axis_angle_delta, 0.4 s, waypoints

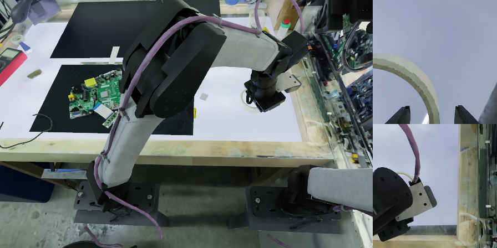R 275 -261 300, 47 1 -88, 1 -100 0, 90. L 280 -185 34, 11 -27 -96, -90 -43 1, 29. Camera -77 18 549, 49 5 -87, 4 -100 -4

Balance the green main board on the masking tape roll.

right position: 0.0 0.0 0.0
left position: 3.7 3.9 6.1; rotation: 0.01 0.10 1.00 15.5; gripper: 3.0
